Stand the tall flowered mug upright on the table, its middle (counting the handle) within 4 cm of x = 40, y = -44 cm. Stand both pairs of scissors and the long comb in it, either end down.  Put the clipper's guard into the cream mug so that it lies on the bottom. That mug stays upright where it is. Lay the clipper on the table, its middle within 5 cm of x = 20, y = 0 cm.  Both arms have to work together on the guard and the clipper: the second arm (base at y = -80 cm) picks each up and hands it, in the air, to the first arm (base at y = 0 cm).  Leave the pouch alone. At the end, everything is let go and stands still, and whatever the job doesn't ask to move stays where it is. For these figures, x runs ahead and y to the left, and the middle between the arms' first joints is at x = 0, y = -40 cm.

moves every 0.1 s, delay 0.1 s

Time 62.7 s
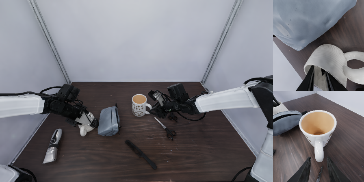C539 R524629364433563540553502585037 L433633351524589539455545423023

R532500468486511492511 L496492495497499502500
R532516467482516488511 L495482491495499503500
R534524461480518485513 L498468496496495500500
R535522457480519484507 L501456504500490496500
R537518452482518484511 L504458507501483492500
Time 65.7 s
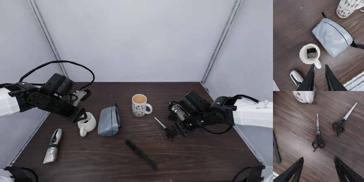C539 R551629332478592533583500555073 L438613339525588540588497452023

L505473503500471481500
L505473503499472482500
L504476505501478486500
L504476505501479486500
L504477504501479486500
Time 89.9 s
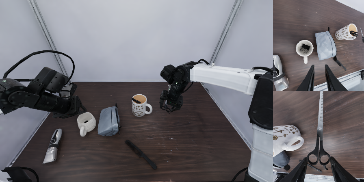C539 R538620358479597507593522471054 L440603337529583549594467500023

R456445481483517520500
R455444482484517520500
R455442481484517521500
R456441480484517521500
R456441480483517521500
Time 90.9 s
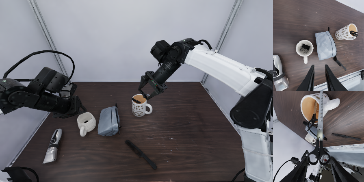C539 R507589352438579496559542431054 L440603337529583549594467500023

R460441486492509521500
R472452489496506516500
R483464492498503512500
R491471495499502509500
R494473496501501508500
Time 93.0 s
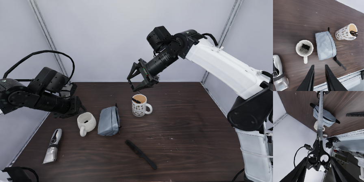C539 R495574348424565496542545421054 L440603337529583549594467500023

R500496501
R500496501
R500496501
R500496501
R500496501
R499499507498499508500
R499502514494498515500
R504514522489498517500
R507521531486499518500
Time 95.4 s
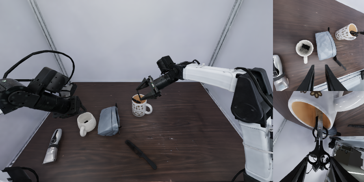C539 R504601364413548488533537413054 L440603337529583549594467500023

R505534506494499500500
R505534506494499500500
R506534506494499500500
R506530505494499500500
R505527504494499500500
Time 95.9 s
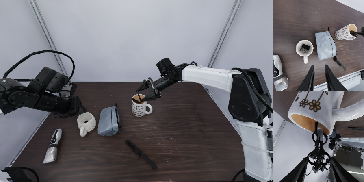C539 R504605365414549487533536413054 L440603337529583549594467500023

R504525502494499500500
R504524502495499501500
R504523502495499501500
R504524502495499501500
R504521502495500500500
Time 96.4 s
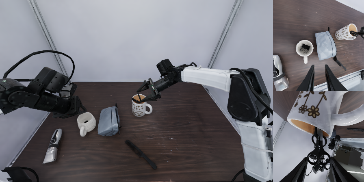C539 R505607366413548486533535412054 L440603337529583549594467500023

R502514501497500500500
R500505500
R499502497
R500502497
R500502497
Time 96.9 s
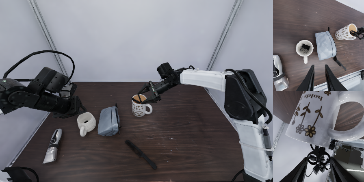C539 R505611367413547486533533412054 L440603337529583549594467500023

R500502497
R500502497
R500502497
R501502498
R501501498
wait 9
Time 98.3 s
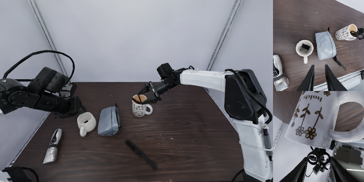C539 R506611367413547485533533411054 L440603337529583549594467500023

hold
hold
hold
hold
hold
R500499501500500500514
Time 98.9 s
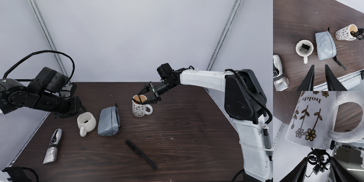C539 R506611366413548485533532411054 L440603337529583549594467500023

R500499501500500500514
R500499501500500500511
R499499502
R499498502
R499498502
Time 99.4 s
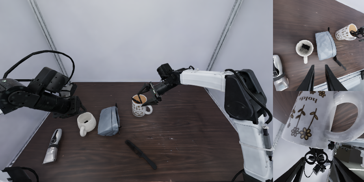C539 R506611366414548484533531411067 L440603337529583549594467500023

R512491500500499500500
R525484498499497498500
R527482497499497498500
R526475499508495497500
R520474498516492497500
R505478491523488494500
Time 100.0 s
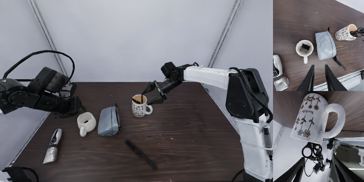C539 R513610366416552482536527411067 L440603337529583549594467500023

R493481489528485492500
R485486484530483491500
R479489480530481491500
R480491479529481491500
R483489483530481492500
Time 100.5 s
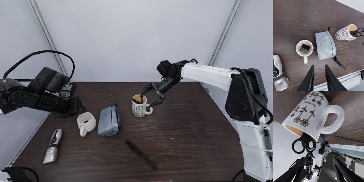C539 R510611359427565480555540427067 L440603337529583549594467500023

R485488486530481493495
R485486487531481494495
R485487487530480494495
R486488487530479494500
R487490487529479494500
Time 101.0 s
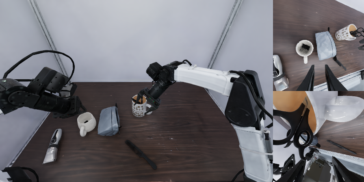C539 R505614350440578482575547454062 L440603337529583549594467500023

R488490488529479494500
R488490489529479495500
R489491489528478495500
R491495489527478495500
R492499489527478494500
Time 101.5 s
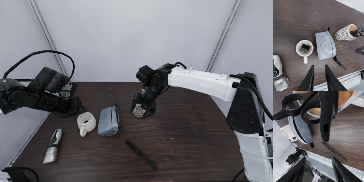C539 R500616342452587488587547487061 L440603337529583549594467500023

R493502488526478493495
R491501490527478494495
R489500492527477495495
R489500493527477496500
R488500494526477497500
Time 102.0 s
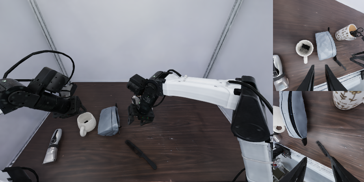C539 R499621333465594495591535521056 L440603337529583549594467500023

R488500495526477497500
R488500495526477497500
R487500496526477497500
R488499496525479497500
R488496498523481498500
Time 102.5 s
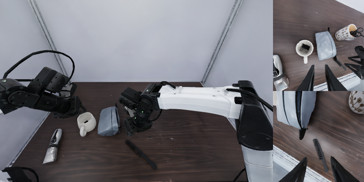C539 R498628325476597506583518552056 L440603337529583549594467500023

R490494501520484500500
R490490505516489502500
R490488506513492503495
R489486505512493504495
R489487501511493504500
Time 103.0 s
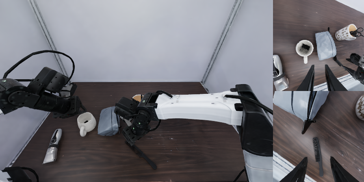C539 R497631322480597514574506567053 L440603337529583549594467500023

R490489499510493503500
R490488498509494503500
R490487501509495504500
R491487503508497505500
R492487505507498505500
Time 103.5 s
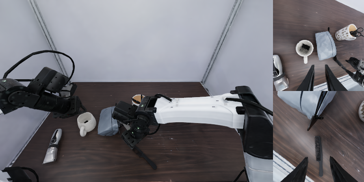C539 R497632320482597516570502571051 L440603337529583549594467500023

R491486507507498505500
R490485507507498506500
R490485507507498506500
R491486506506499506500
R493491504504499504500
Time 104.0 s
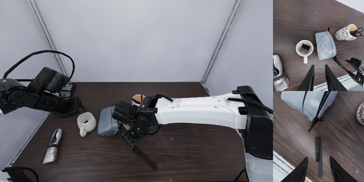C539 R496630320479596519569501572051 L440603337529583549594467500023

R497497502
R499503501
R501504499
R501504499
R501504499
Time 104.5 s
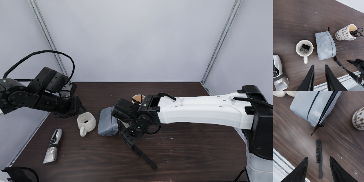C539 R494628321476595522568500573051 L440603337529583549594467500023

R501504499
R501504499
R501503499
R501503499
R501503499
R501503499
R501503499
R501503499
R501503499
R501503499
R501503499
R500503499
R500502499
R493515503500499501500
R486527508502497504500
R484527508502497505500
R485532509502497504500
R486531511502498505500
R487525511502498505500
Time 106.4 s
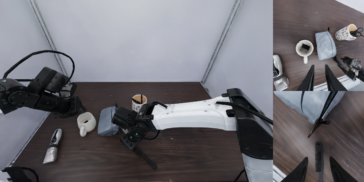C539 R493639322477595521567500574051 L440603337529583549594467500023

R495526507500499502500
R498524505500499501500
R498514504
R497508505
R499508504
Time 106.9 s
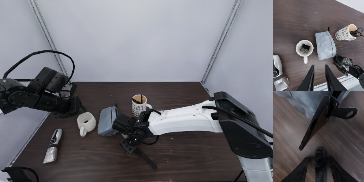C539 R492647322476595521566500575051 L440603337529583549594467500023

R501508503
R501508503500500500494
R502508503500500499494
R503508503500500499488
R503508502499500498488
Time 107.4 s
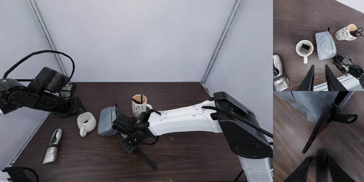C539 R491647322474594521566501575044 L440603337529583549594467500023

R504508502499500498488
R505508502499500498488
R505507501499500498488
R505508501499500498488
R506507501499500497488
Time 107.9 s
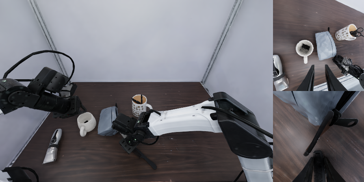C539 R490647323473594522565501576025 L440603337529583549594467500023

R506507501498500497488
R506507501498500497494
R506507501498501497494
R509492500498501496494
R511477500498501495504
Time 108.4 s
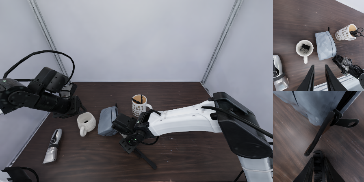C539 R490647323473594522565501576024 L440603337529583549594467500023

R510453500499499501500
R507429501502497507500
R499405506506495518500
R494412508507496519500
R493410508508495523500
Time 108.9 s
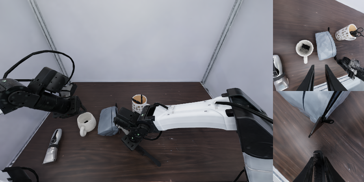C539 R493636322471594521563502578024 L440603337529583549594467500023

R497418509508494523500
R501417511509492526500
R498428511508494523500
R494420516510493527500
R491417518510492530500
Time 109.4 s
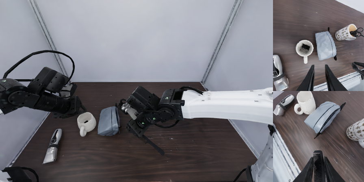C539 R495614325452584524557509581024 L440603337529583549594467500023

R493415526511491532500
R494426522510493527500
R492420524511492529500
R491421529512490530500
R492431523510492526500
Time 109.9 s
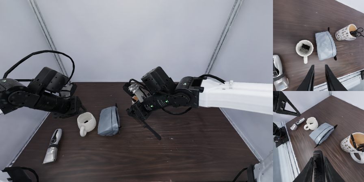C539 R495599334432569525549518585024 L440603337529583549594467500023

R494423533512492529500
R491419539514491532500
R491425530514491528500
R490422541516492530500
R488428539515492528500
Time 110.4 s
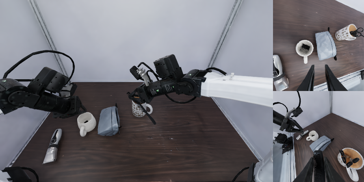C539 R495588349417550525541524588024 L440603337529583549594467500023

R488430543515492528500
R492432544514493527500
R494437530513494523500
R493436528512494522500
R493436528511494522500
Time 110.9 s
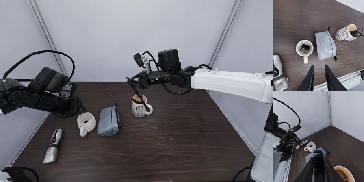C539 R493581365408531524532525591024 L440603337529583549594467500023

R494436534511494522500
R499443530510496519500
R501449525509497516500
R500451518509497514500
R499451516509498513500
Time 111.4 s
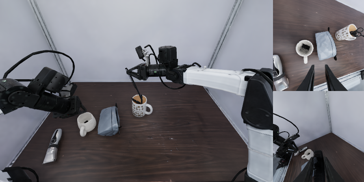C539 R491576378404517522526526593024 L440603337529583549594467500023

R501454514509499512500
R502457512508499510500
R503457510508499510500
R502457509508499509500
R503458508507499509500
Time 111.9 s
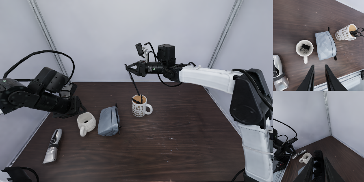C539 R490575384403512522525525594024 L440603337529583549594467500023

R503458508507500509500
R504459507507500509500
R504460504507500508500
R504460502507499508500
R504459500507499507500
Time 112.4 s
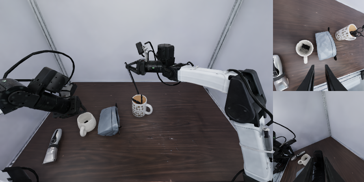C539 R489574387403510523525525594024 L440603337529583549594467500023

R504459499507499507500
R504460499507500507500
R504462499507500507500
R504466499506500506500
R504473498505500505500
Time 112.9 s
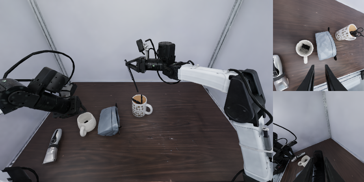C539 R489570388403507522523524594024 L440603337529583549594467500023

R503481497503500503500
R502488496
R501491496
R501491496
R501491497
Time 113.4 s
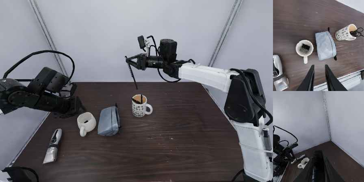C539 R490566388403504523523522595024 L440603337529583549594467500023

R501492497
R501495498
R500498499
hold
R499503500
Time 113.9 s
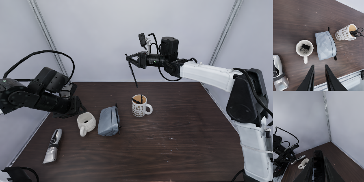C539 R490563388403502523523521595024 L440603337529583549594467500023

R499504500
R499504500
R499503500
R499504500
R499503500
R499503501
R500503501
R504500492507499504500
R509498483515498508500
R513509475520497511500
R516514471524496512500
R514512473524496512500
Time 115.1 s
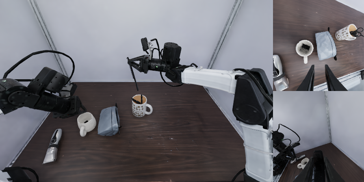C539 R493567383402497522521515597024 L440603337529583549594467500023

R513517477523496511500
R513520480523496511500
R513528482521496510500
R511541491515498506500
R509556501507499502500
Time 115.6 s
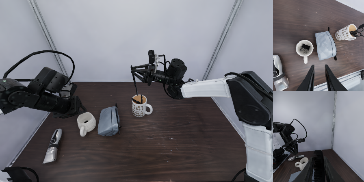C539 R496573375403480513514495599024 L440603337529583549594467500023

R507561507
R506559508499501498500
R506553506498501497500
R505548505498501497500
R505544505498501497500
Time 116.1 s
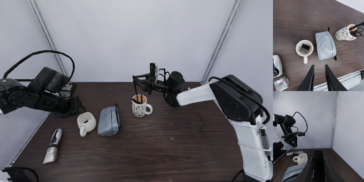C539 R498587376403478511514491599024 L440603337529583549594467500023

R504539505498501497500
R505539505496501497500
R505537504496501497500
R505538504496501497500
R504540504495501496500
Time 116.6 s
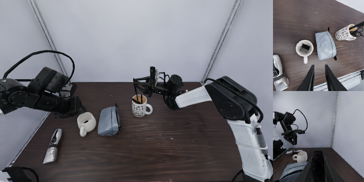C539 R498591376403477511514490599024 L440603337529583549594467500023

R504540504494501496500
R504540504494501496500
R504538504494501496500
R504537504494501496500
R503535503494501496500
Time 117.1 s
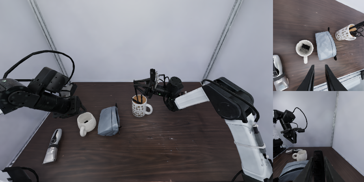C539 R499594377403478511514490599024 L440603337529583549594467500023

R503534503494501496500
R503533503494501496500
R503533503494501496500
R502531503494501496500
R501522501495500497500
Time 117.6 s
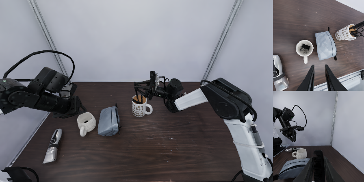C539 R500598377403479513515492599024 L440603337529583549594467500023

R499509499497499498500
hold
R499496500
R499496500
R499496500
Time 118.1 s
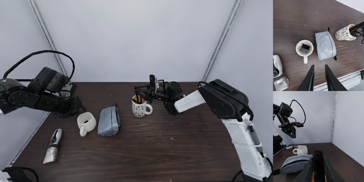C539 R500603377402482513514495599024 L440603337529583549594467500023

R499495500
R500495500
R500494500
R500493500
R500493500
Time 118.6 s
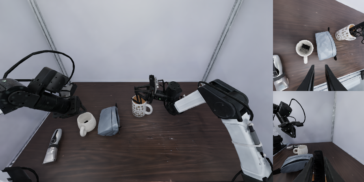C539 R500604377402483513514496599024 L440603337529583549594467500023

R500493500
R500493500
R500493500
R500493500
R500493500
R500494500
R500494500
R500495500
R500496500
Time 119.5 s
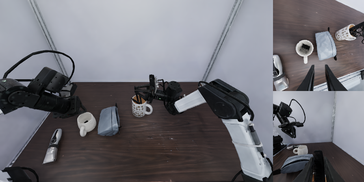C539 R500604377402483513514496599024 L440603337529583549594467500023

R500497500
R500498500
hold
R500499500501500501514
R500499500501500501514
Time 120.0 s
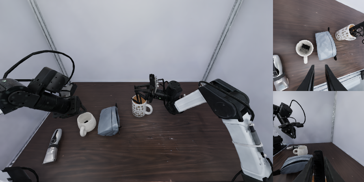C539 R500603377402483513514495599025 L440603337529583549594467500023

R500499500501500501511
hold
hold
hold
R511500496
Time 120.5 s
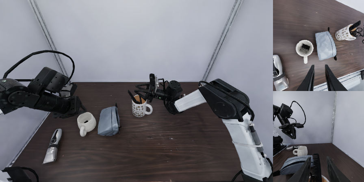C539 R500602377403482513514495599037 L440603337529583549594467500023

R521499493501499500500
R532500493500500500500
R537501494499502499500
R535502495499503499500
R528503495498503499500
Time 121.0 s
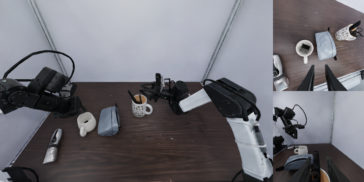C539 R508600377403481514515493599037 L440603337529583549594467500023

R518504495
R515506495497502499500
R513506495497503498500
R514506495497504498500
R514504497497505499500
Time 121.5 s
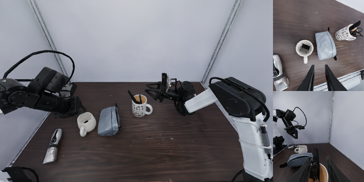C539 R514599375403480516518493598037 L440603337529583549594467500023

R514504499498506499500
R514506501497507499500
R514507501497507499500
R511507502498506499500
R508507502498505499500
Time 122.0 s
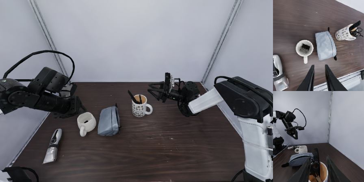C539 R517597374404480519521494598037 L440603337529583549594467500023

R506508503498504498500
R506509502498504498500
R506509502498503498500
R506511502498503498500
R505510503498503498500
